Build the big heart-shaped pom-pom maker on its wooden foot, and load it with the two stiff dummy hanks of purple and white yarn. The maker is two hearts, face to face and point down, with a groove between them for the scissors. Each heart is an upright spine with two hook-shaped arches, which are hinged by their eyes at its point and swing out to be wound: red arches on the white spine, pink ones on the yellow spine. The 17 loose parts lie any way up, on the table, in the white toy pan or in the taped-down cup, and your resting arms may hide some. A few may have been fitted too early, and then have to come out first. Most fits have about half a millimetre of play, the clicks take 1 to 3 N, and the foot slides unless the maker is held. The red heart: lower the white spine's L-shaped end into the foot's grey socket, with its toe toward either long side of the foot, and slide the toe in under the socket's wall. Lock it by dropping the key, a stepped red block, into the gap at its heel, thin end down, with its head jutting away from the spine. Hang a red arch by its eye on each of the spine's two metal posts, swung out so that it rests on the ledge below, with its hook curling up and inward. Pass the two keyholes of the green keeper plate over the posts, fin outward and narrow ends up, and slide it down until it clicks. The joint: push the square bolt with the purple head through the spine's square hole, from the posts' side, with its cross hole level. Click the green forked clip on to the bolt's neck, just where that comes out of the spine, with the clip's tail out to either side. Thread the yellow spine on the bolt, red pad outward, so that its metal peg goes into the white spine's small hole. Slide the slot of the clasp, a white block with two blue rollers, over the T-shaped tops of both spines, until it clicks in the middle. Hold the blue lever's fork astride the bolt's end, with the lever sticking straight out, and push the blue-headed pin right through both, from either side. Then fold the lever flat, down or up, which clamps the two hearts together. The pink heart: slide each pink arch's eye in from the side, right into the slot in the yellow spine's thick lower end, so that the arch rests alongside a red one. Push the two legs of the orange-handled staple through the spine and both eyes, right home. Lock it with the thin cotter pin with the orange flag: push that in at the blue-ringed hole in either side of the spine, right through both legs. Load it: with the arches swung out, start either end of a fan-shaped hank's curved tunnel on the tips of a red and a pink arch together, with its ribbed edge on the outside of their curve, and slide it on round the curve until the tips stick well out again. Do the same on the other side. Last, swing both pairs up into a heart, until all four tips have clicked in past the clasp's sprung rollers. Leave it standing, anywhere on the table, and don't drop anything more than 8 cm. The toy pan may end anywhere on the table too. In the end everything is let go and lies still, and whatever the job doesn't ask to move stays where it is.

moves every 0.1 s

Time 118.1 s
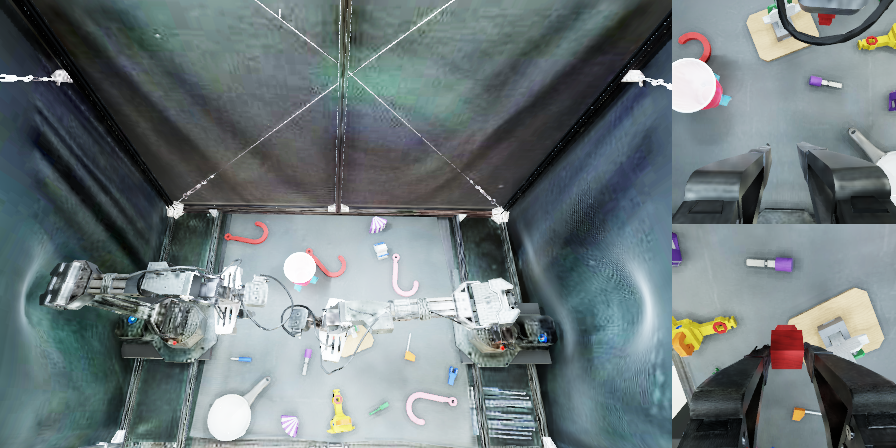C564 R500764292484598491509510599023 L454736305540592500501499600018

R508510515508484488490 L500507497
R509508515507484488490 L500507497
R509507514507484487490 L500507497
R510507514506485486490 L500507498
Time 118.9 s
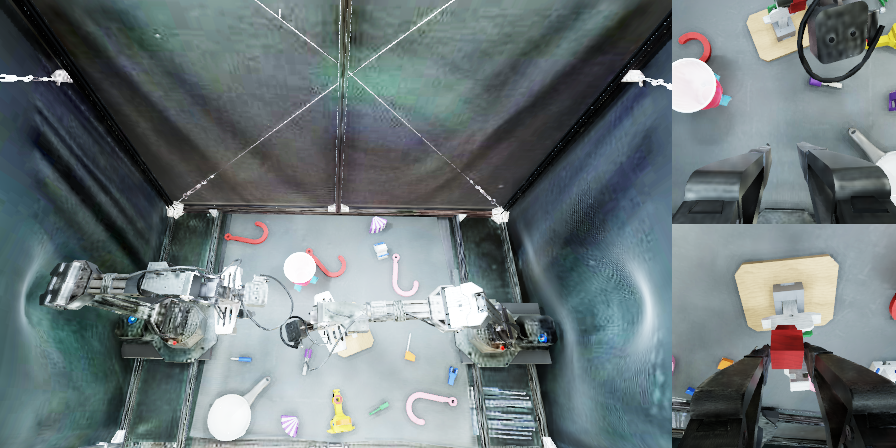C564 R507771302517598507470499595023 L454736305540592500501499600018

R512511512502489488490 L500507497
R510521509501494493490 L501507497
R509525506501498497490 L501507497
R508525504 L500507497
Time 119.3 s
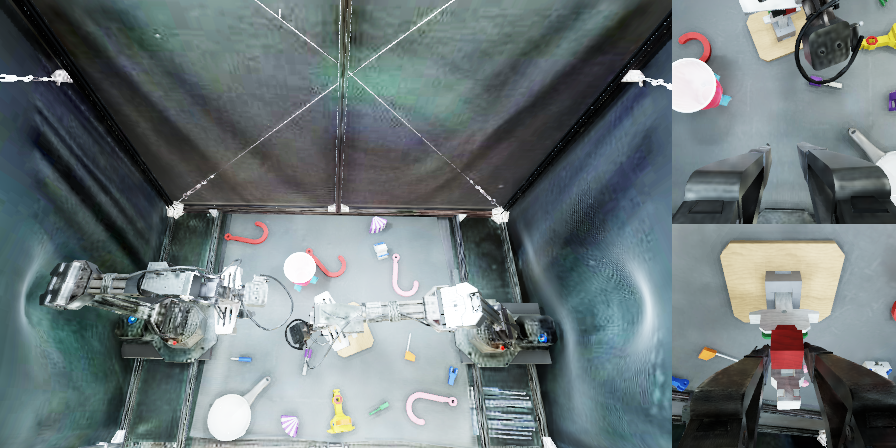C564 R511779305524597510463500593023 L454736305540592500501499600018

R507519502 L500507498
R505513501 L501507497
R504509502 L501507497
R503505501 L501507497
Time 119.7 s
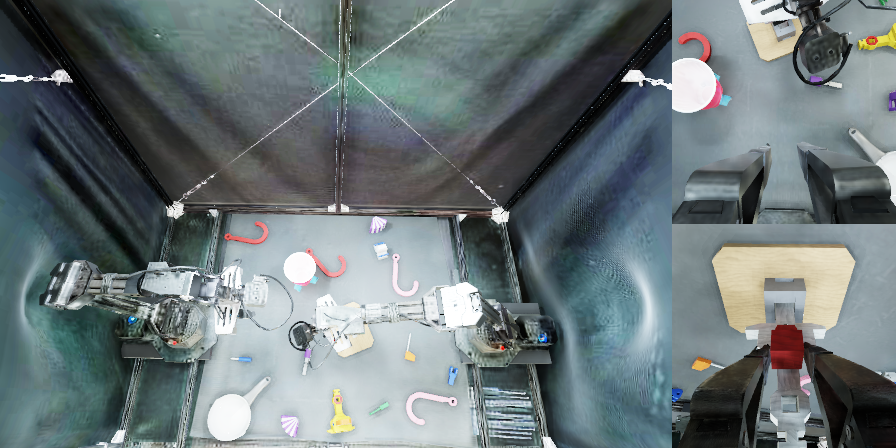C564 R512787306524596510463500593023 L454736305540592500501499600018

R503503501 L500507497
R502502500 L500507497
R502502500 L500507498
R502501500 L500506498
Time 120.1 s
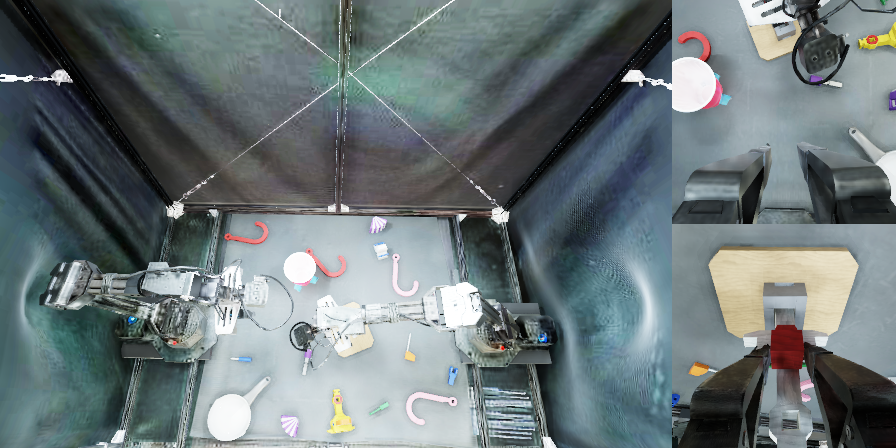C564 R512789306524597510462500593023 L454736305540592500501499600018

R502501500 L501506497
R502502500 L501506498
L501506497
R502498500 L501506497
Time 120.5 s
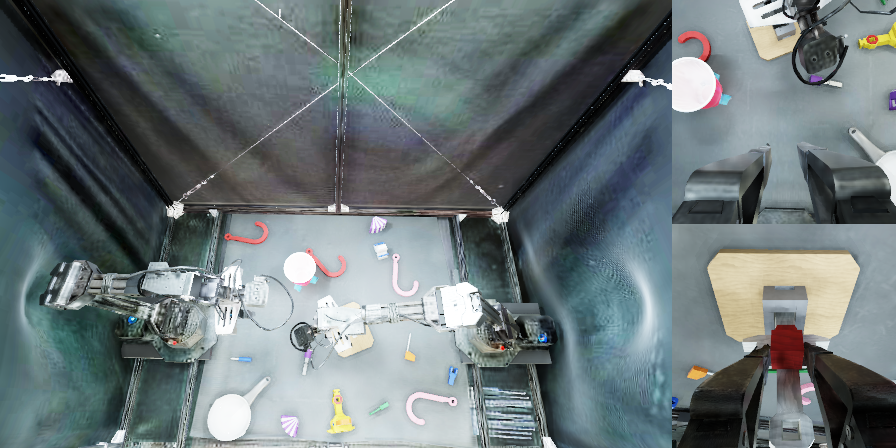C564 R512790306524597510462500593023 L454737305540592500501499600018

R501498500 L501506498
R502497499 L500505498
R502497500 L500505497
R502497500 L500505497
R502497500 L501506497
R502497500 L501506497
R502496500 L501506498
R501497500 L501506497
R501497500 L500505498
R501498500 L501506498
R501497500 L501506497
R501500501499501499490 L500505498
R501503501499501498490 L501506497
R501505502499501497490 L501505498
R499507501499501497490 L501506498
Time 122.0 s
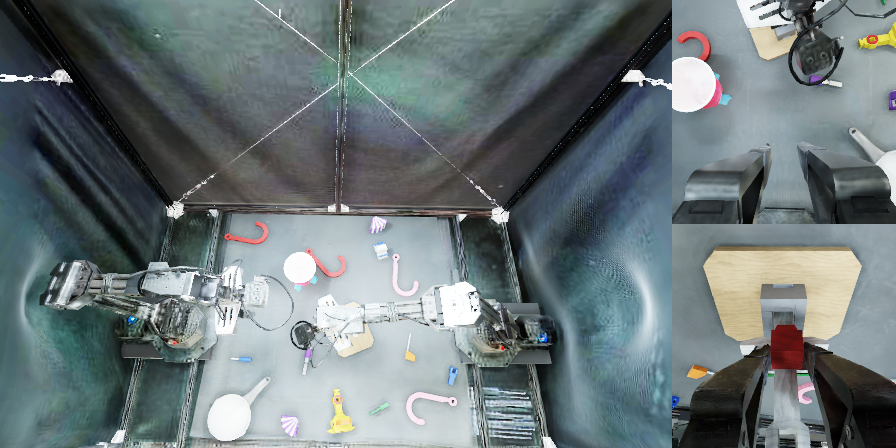C564 R513792307526596509464501593023 L454737305540592500501499600018

R498505500 L501505497
R498502500 L501506497
L501506498
L501506497
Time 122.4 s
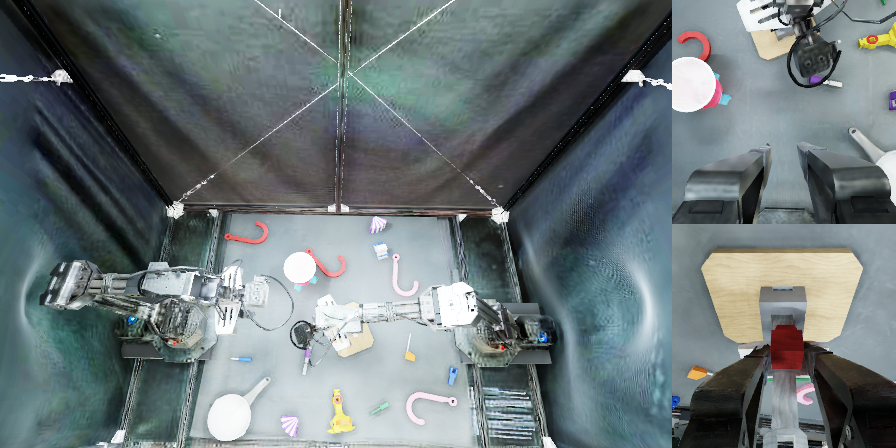C564 R513792307527596509464501593023 L454737305540592500501499600018

L500505497
L501506497
L501506498
L500505497
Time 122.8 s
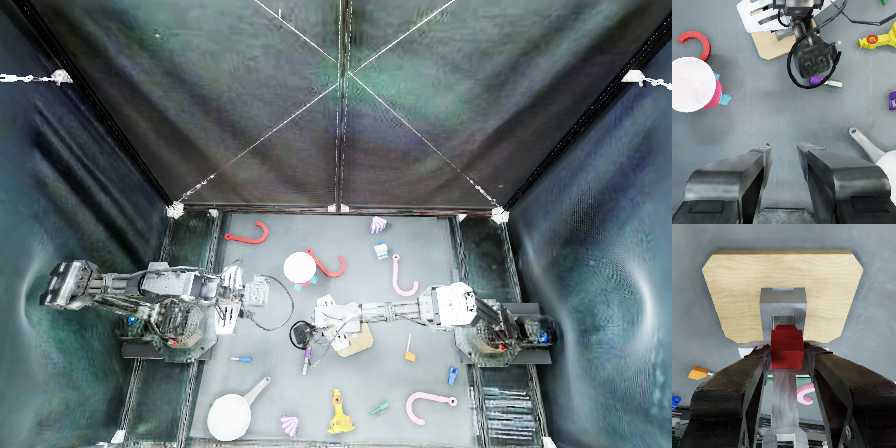C564 R512792307527596508464502593023 L454737305540592500501499600018

L501506497
L501506497
L501506498
L500505497
L500506497
L501505498
R500500499 L500505498
R500500498 L501505498
R501500498 L501506497
R501501498 L500505498
R501501498 L500505498
R500501497 L501505497
L501506497
R501501498 L501506497
R501501498 L500505497
L501505497
R500500498 L501506498
R501501498 L501505497
R501501498 L501506497
R500500498 L500505498
L500505498
L500505498
L501505498
R500500497 L501505497
R500500497 L500505497
R500500498 L500506497
R501501498 L500505497
R500500497 L501506498
R501501497 L501506498
R501500498 L501506498
R501500497 L501506497
R501501497 L501506497
R501501497 L500504498
R501501497 L500504498
R500500498 L500503499
R501500498 L500503498
R501500498 L500503499
R501501497 L500503499
R501501498 L500504498
R501500498 L500503498
R501500498 L500503498
R500500498 L500502498
R500500498 L500503499
R501501498 L500503498
R501502497 L500503499
R501503497 L500503499
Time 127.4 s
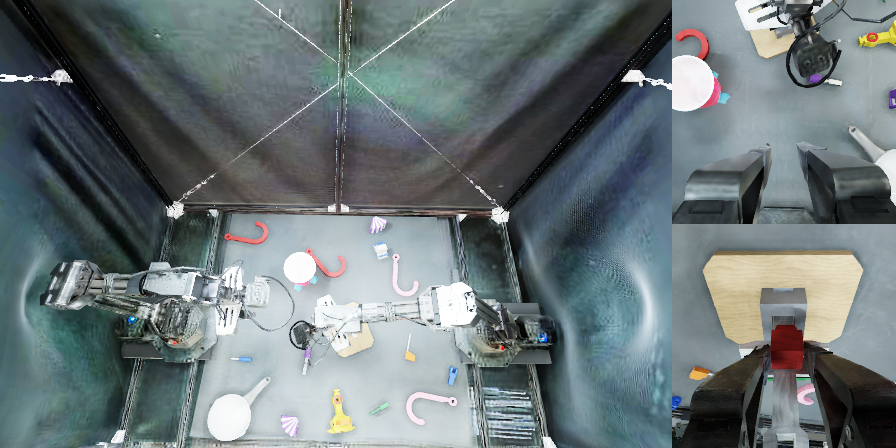C564 R512793307527596508464502593023 L454737305539592500501499600018

R501505496 L500503499
R502507497 L500502498
R503507497 L500503498
R503508497 L500503499
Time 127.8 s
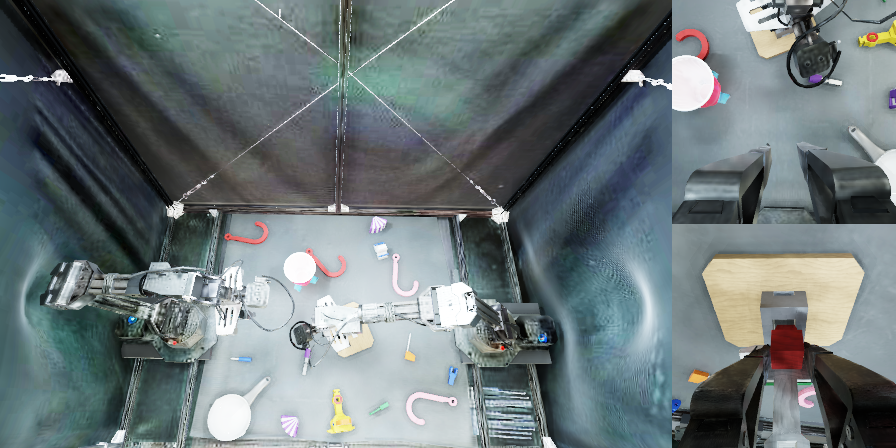C564 R512794306526596508464502593023 L454737305539592500501499600018

R502506497 L500503498
R502504497 L500503499
R503503498 L500502499
R503503498 L500502499
R502504498 L500503498
R502503497 L501503498
R502503497 L500503498
R502503497 L501503499
R502503498 L500503499
R502503498 L500503499
R502503497 L500503498
R502503497 L500503498
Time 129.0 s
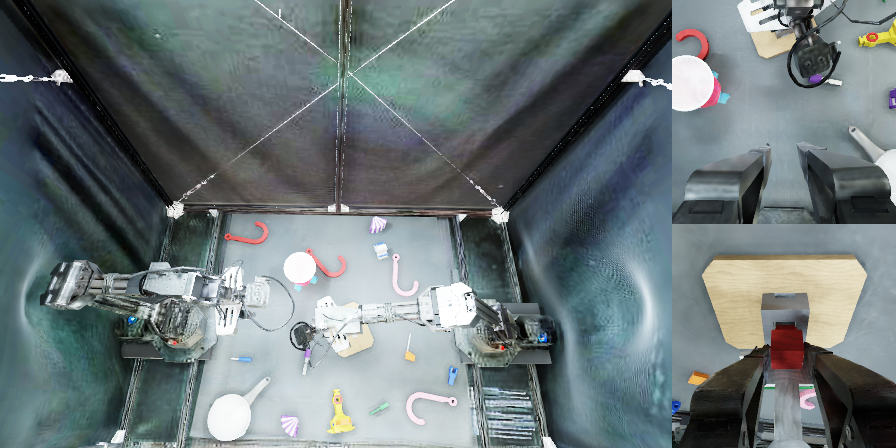C564 R512795306526596508464502593023 L454737305539592500501499600018

R502502498 L501503499
R501501499 L500503499
L500502499
L500503498
L500503498
L500502498
L500502499
L500502499
R500498501499500501490 L500502499
R500496501499499502490 L500502499
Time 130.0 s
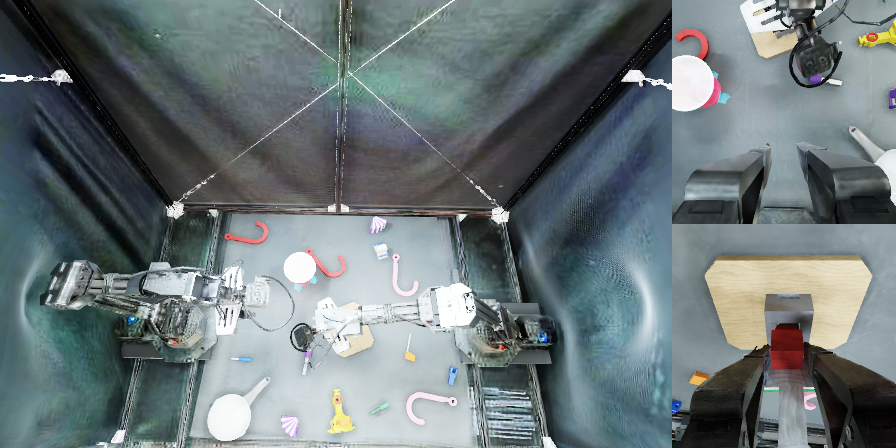C564 R513795306527596508464502593023 L454737305539592500501499600018

R500494502499498502490 L500502498
R500492503499498502490 L500503498
R500492501 L500502499
R500492502 L500502499
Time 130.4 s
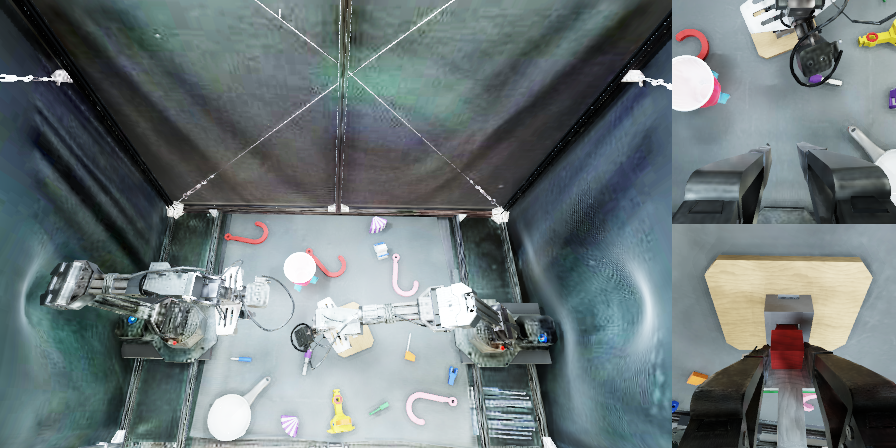C564 R513795306526596508463502593023 L454737305539592500501499600018

R500492501 L500502499
R500492502 L500503498
R500492501 L500502498
R499492502 L500502498
R499492502 L501503499
R500494501 L501503499
R500495501 L500502499
R500495501 L500502499
R500495501 L501502498
R500495501 L500502498
R499495501 L500503499
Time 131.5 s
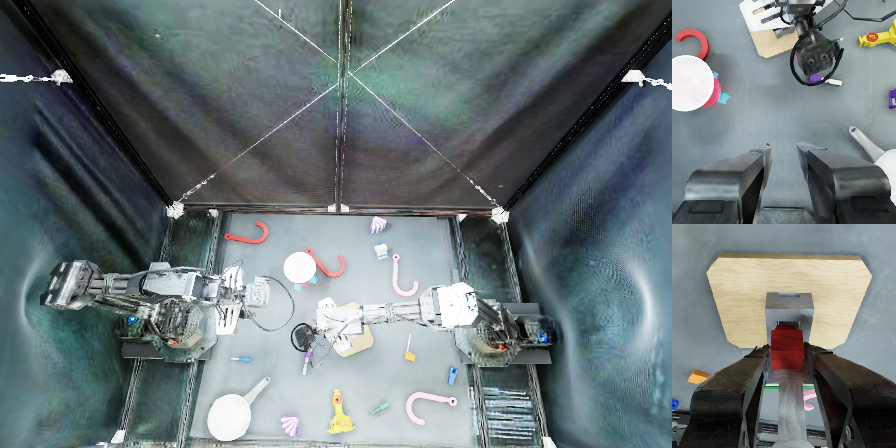C564 R513794306526596508462502593023 L454737305539592500501499600018

R499496501 L500503499
R500497501 L500503499
R500497502 L500503499
R500497501 L500503499
R499497501 L500503499
R499497501 L500503498
R499497501 L500503499
R499497501 L501502499
R499497502 L500502499
R499497501 L501502499
R499497501
R499497501 L500502499
R499497501 L500502499
R499497501 L500502499
R499497501
R499497501
R499497501
R499497501
R499497501
R499497501
R499497501
R499497501
R499497501
R499499501
R499501501
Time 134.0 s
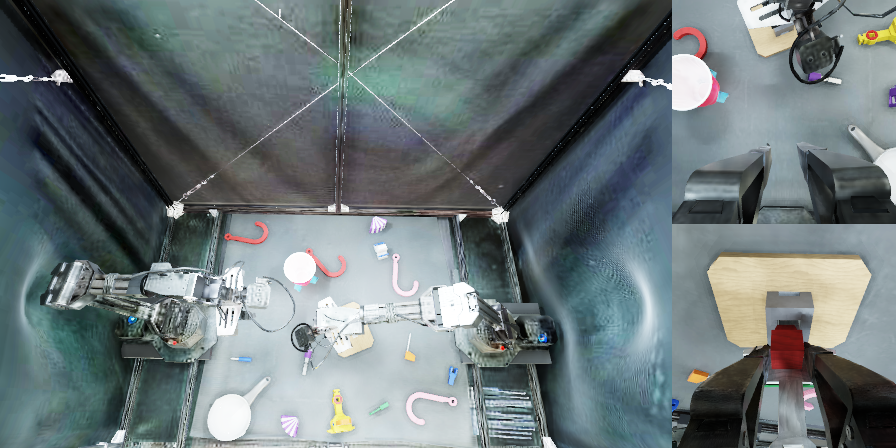C564 R513794306525596508462502593023 L454738305538592500502500600018

R500503501
R501504501
R500502500
hold
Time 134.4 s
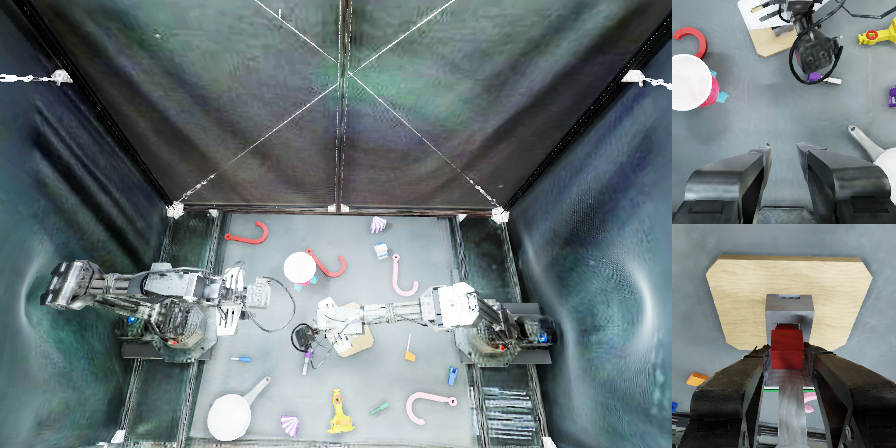C564 R513795305525597508462502593023 L454738305538592500502500600018

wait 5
R501501502499501500490
R500502504499503500490
R500501505
R499501506
R500501505
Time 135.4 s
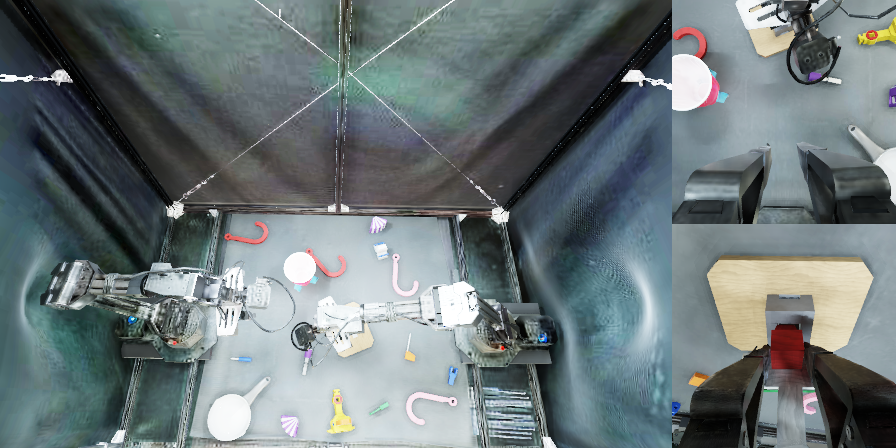C564 R513795306525597506463504593023 L454738305538592500502500600018

R501501504
R501501503
R502501502
R501501502
R501501501
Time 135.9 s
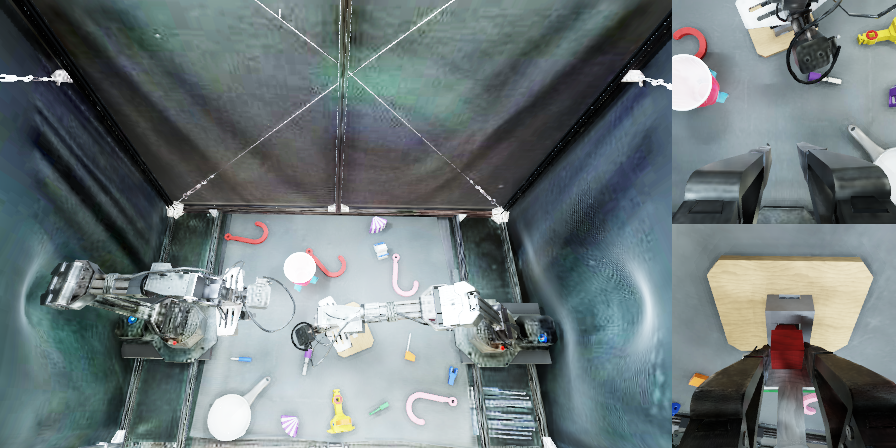C564 R513795306525597506464504593023 L454738305538592500502500600018

R500502501
R498501502
R498502502
R497501503
R498502504
R499503505
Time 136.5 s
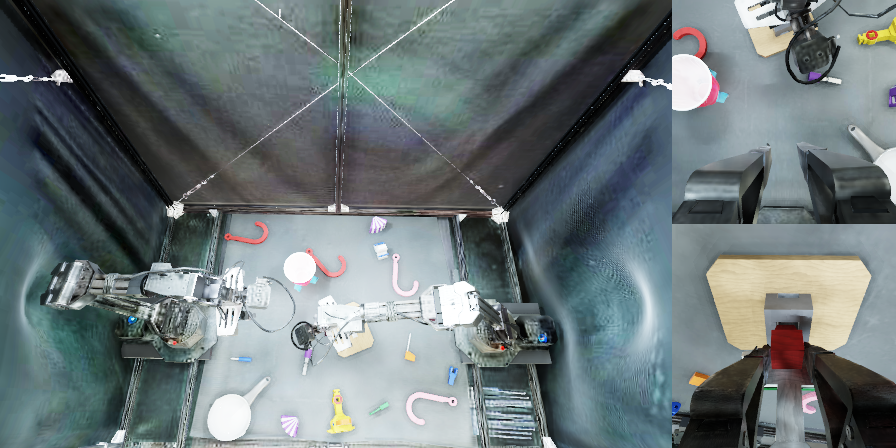C564 R513795306525597506464504593023 L454738305538592500502500600018

R499503503
R500503501
R500503500
R500503501
R500503500
R500503501
R500503501
R500503501
R500503500
R500503500
R501502500
R501502500
hold
R501502500
R501502500
hold
R502503500
R503504499500501500490
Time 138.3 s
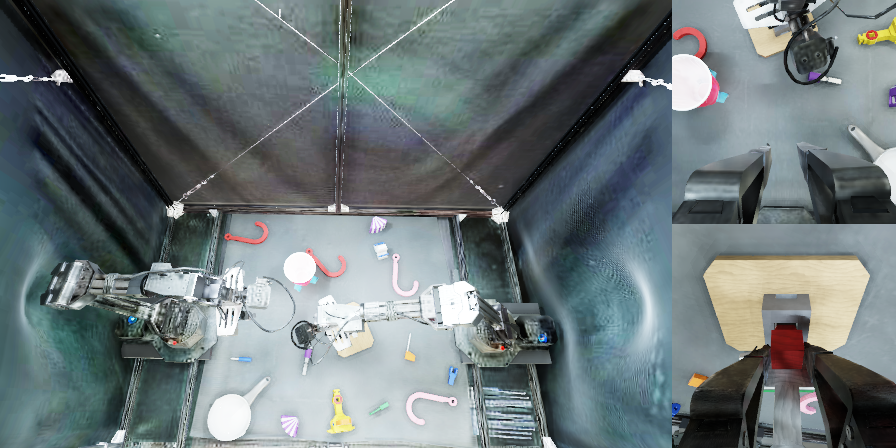C564 R513795306525597506465503593023 L454738305538592500502500600018

R501503499
R500501501
R500499501
R502499501
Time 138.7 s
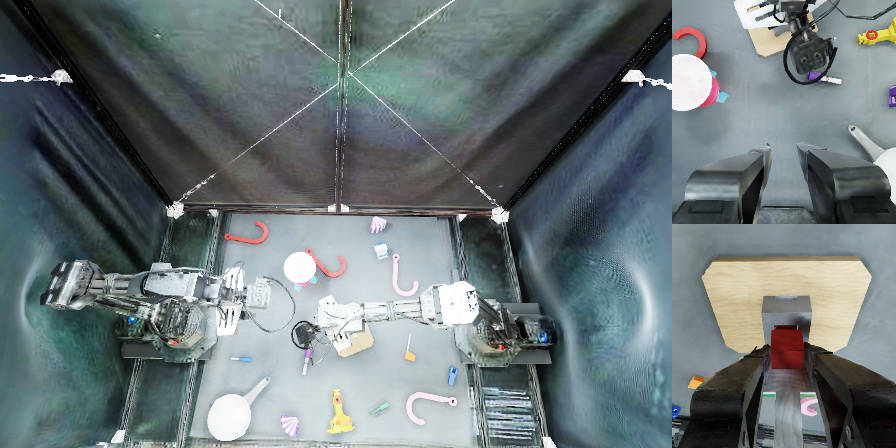C564 R513796306524597506465503594023 L454738305538592500502500600018

R503499500
R503499499
R502498498
R501497497
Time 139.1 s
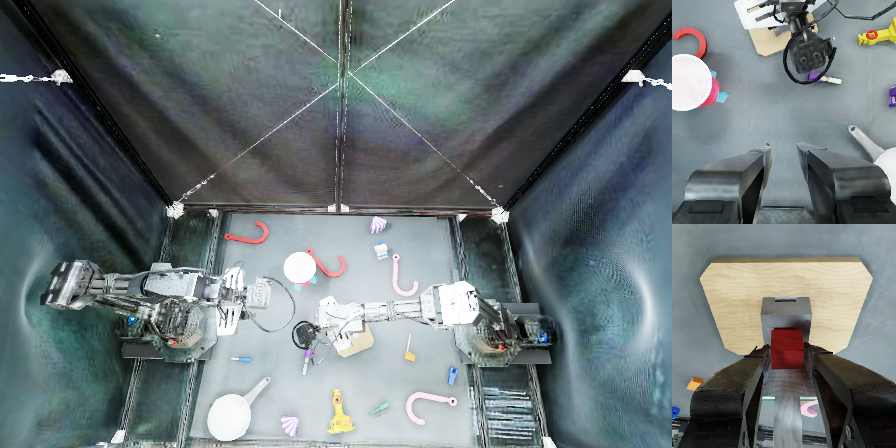C564 R513797306524597506465503594023 L454738305538592500502500600018

R500497497
R498497497
R498497498
R497497500
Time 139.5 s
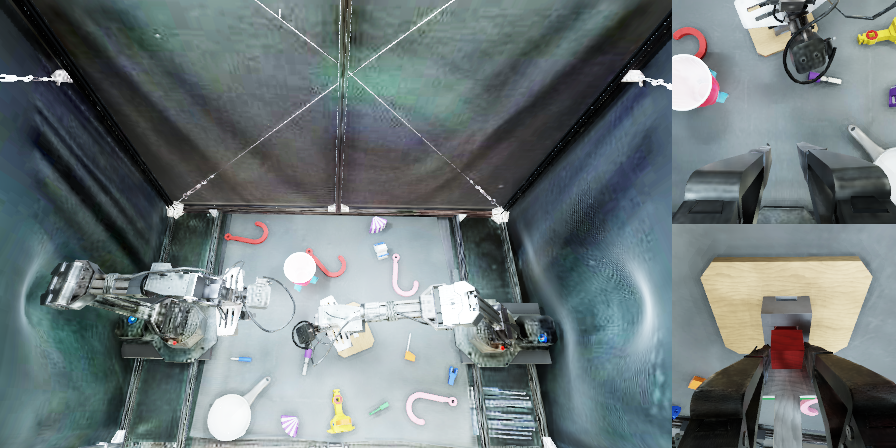C564 R513796306525597506465503594023 L454738305538592500502500600018

R497498501
R498499502
R498498500
R500499499
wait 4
R500498499
R499498499
R500498499
hold
hold
R498500499501499499490
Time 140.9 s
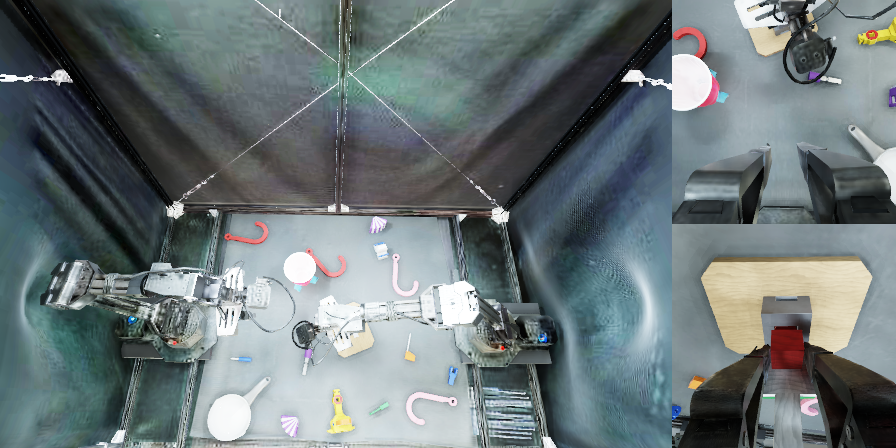C564 R513796306525597506466503594023 L454738305538592500502500600018

R498501498502498498490
R497504497
R497508497
R497510497
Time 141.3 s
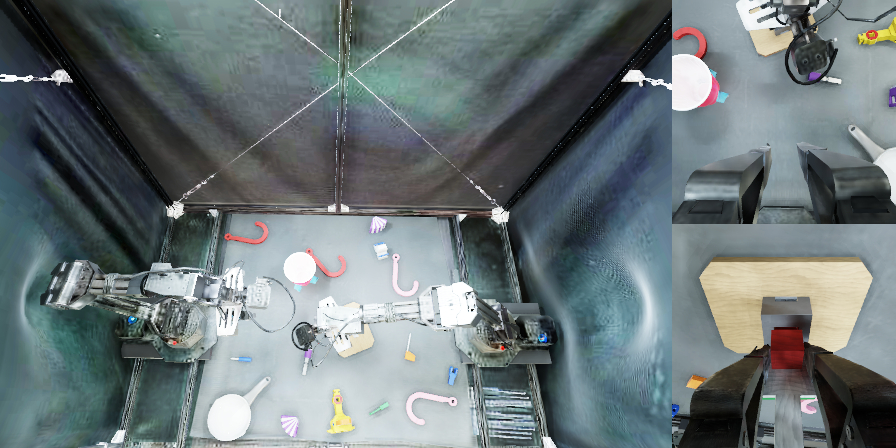C564 R513797306526596508464502593023 L454738305538592500502500600018

R498511498
R498509497
R499507497
R500506497
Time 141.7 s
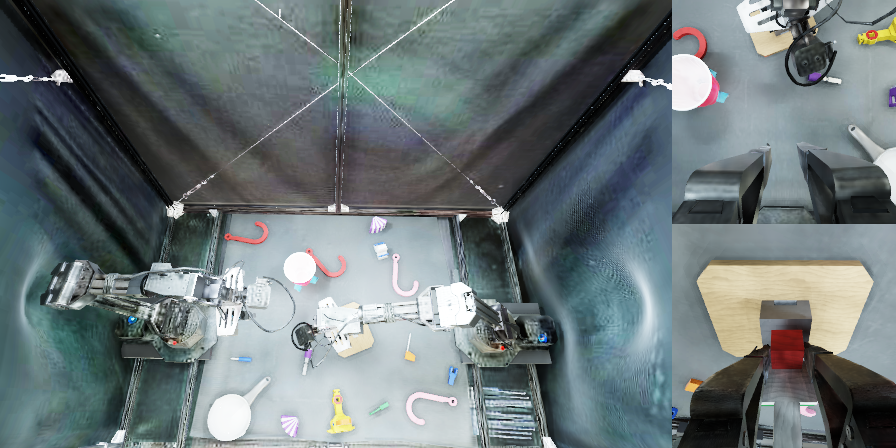C564 R513798306526596508464502593023 L454738305538592500502500600018

R499505497
R499506498
R499505498
R499505497
R500505497
R500505497
R500503498
R500503498
R499503498
R500504498
R500503498
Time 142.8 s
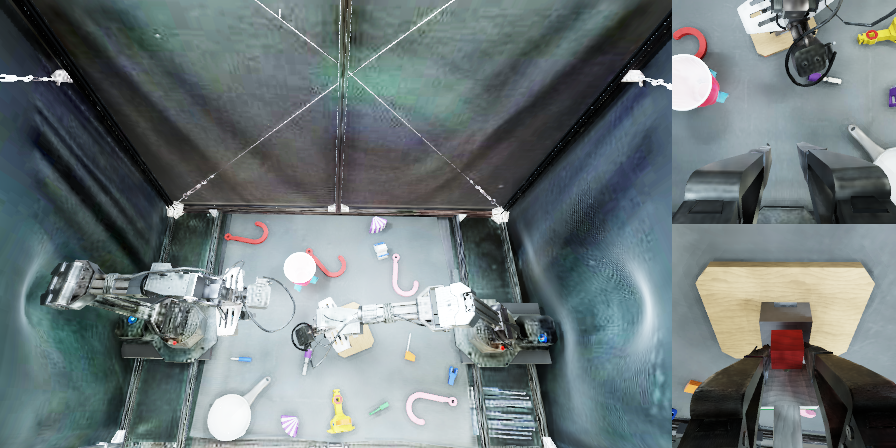C564 R513799306526596508464502593023 L454738305538592500502500600018

R500503497
R500503497
R499502498
R500502497
R500502497
R500501498
R500501498
R500501497
R500501498
R500501498
R500501498
R499501498
R500501498500501501490
R501501497
R500500497
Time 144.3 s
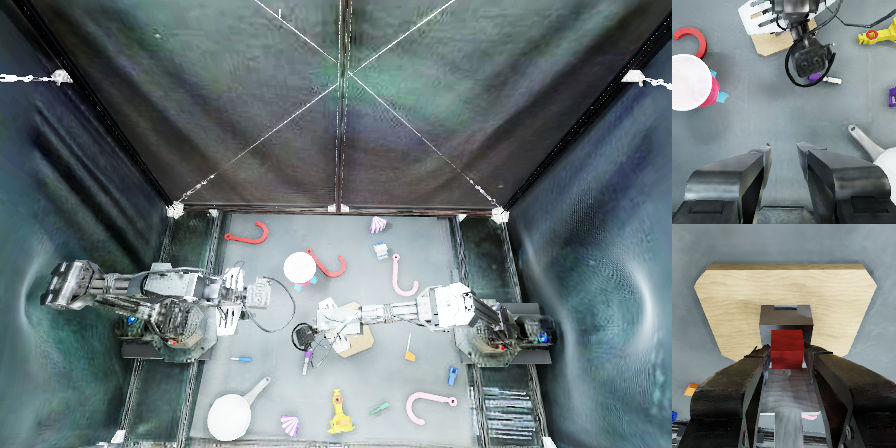C564 R513800306526596508465502594023 L454738305538592500502500600018

R500498497
R500498498
R500498498
R500497499
R501498500
R501498499
R502497498
R502497497
